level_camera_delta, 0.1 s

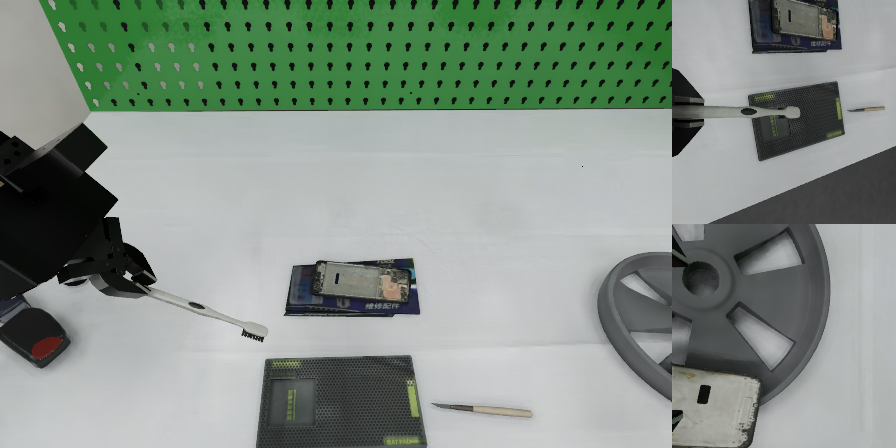R 630 491 320, 0 91 42, 100 0 -1, 96. L -220 375 279, 56 82 -10, -17 0 -99, 10. Camera 580, 0 71 71, 100 -1 0

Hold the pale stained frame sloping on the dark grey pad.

R524498497500507500501 L500500500500500500493
